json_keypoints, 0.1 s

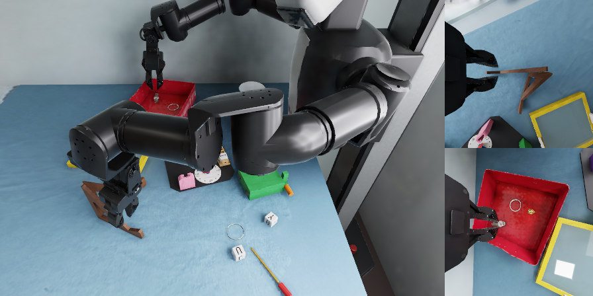R 598 -365 90, 14 -13 -98, 98 15 12, 14. L 573 286 75, 19 -11 -98, -49 -87 0, 24. Camera 315 703 724, -1 -73 -68, -100 1 0
{"right": {"points": [581.6, -349.7, 208.3, 581.1, -367.4, 88.4, 614.7, -362.3, 92.4]}, "left": {"points": [550.0, 298.3, 192.1, 562.3, 266.3, 75.0, 583.9, 305.0, 75.1]}}

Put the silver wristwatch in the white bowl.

{"right": {"points": [582.8, -352.0, 193.0, 577.5, -375.6, 73.2, 622.4, -368.9, 78.6]}, "left": {"points": [550.2, 298.4, 192.1, 562.5, 266.3, 75.0, 584.3, 305.1, 75.1]}}
